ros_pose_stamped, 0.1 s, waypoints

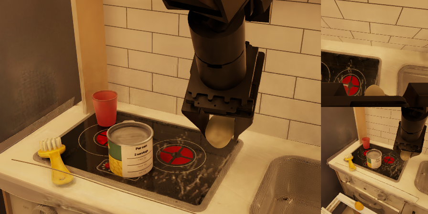R 395 -100 63, 60 9 -80, 14 -99 0, 37. Camera -80 -247 345, 80 40 -44, 45 -90 0
pose: {position: {x: 0.3953, y: -0.1005, z: 0.0627}, orientation: {x: -0.945, y: -0.066, z: -0.318, w: 0.023}}
gripper: {position: 0.0365}

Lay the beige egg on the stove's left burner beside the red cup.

pose: {position: {x: 0.3643, y: -0.0576, z: 0.1081}, orientation: {x: -0.932, y: -0.117, z: -0.341, w: 0.044}}
gripper: {position: 0.0312}
